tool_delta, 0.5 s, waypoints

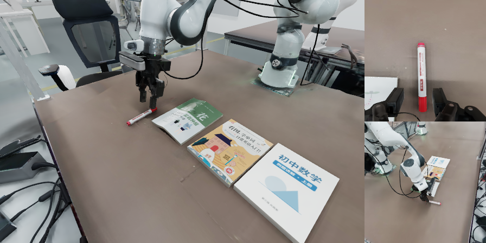R -137 374 561, -17 97 -19, -72 1 69, 44. Camera 431, 0 64 77, 100 0 0

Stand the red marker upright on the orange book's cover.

R500504541500500498499
